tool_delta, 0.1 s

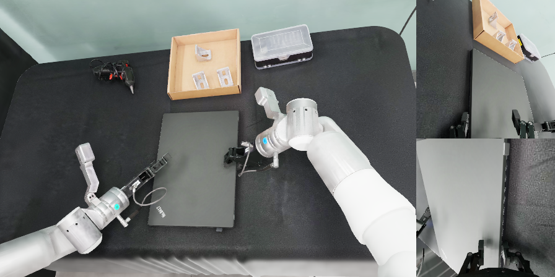R -122 849 348, -65 76 5, 76 65 -6, 27. L -310 833 361, 49 43 76, 71 -71 -6, 69. Camera 873, -19 88 44, 98 21 0

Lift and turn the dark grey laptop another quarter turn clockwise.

R500499501499500500501 L495504502500499500501
